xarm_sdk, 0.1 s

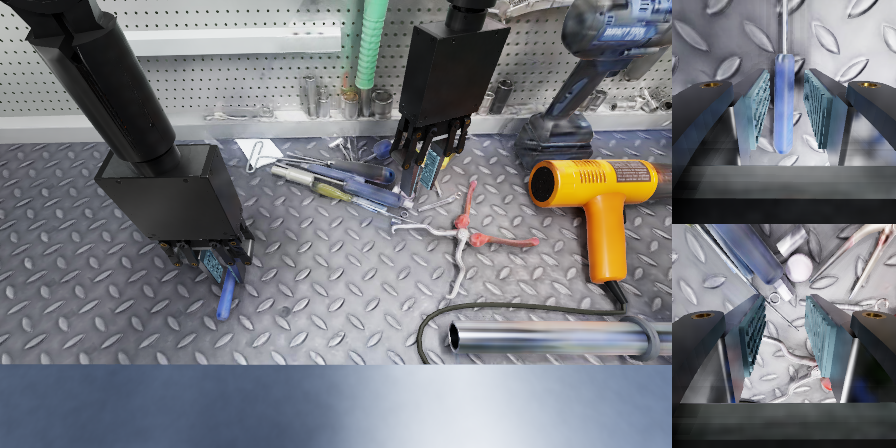R 437 -118 69, -11 4 -99, 43 -90 -8, 27. L 310 152 29, 0 0 -100, 2 -100 0, 24. Base. Head 0 55. Camera 112 0 422, 57 1 -82, 0 -100 -1
right.set_servo_cartesian([436.9, -117.8, 68.9, -175.3, 4.8, 25.7])
right.set_gripper_position(276)
left.set_servo_cartesian([309.8, 151.7, 28.9, 179.9, 0.0, 1.2])
left.set_gripper_position(239)
base.move(0.0, 0.0, 0.0)
head.move(0.0, 55.0)

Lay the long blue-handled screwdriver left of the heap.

right.set_servo_cartesian([440.9, -108.4, 68.1, -174.5, 4.3, 32.3])
right.set_gripper_position(273)
left.set_servo_cartesian([309.9, 151.8, 39.3, 179.9, 0.0, 1.2])
left.set_gripper_position(260)
head.move(0.0, 54.9)
